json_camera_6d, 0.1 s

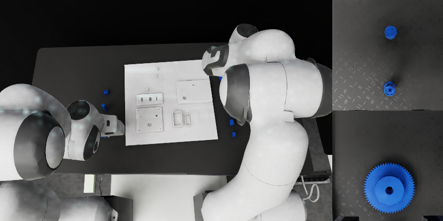R 270 -164 1111, 1 36 93, 100 -7 1, 47. L -259 99 1031, 1 36 93, 100 -7 2, 33. Camera 1057, -1 -35 -94
{"right": {"position": [0.270, -0.164, 1.111], "rotation": [-0.071, -0.932, 0.356, 0.997, -0.072, 0.012], "gripper": 0.047}, "left": {"position": [-0.259, 0.099, 1.031], "rotation": [-0.073, -0.931, 0.357, 0.997, -0.072, 0.018], "gripper": 0.033}}

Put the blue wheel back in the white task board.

{"right": {"position": [0.270, -0.169, 1.134], "rotation": [-0.069, -0.932, 0.356, 0.997, -0.070, 0.011], "gripper": 0.049}, "left": {"position": [-0.259, 0.099, 1.031], "rotation": [-0.074, -0.932, 0.356, 0.997, -0.072, 0.018], "gripper": 0.033}}
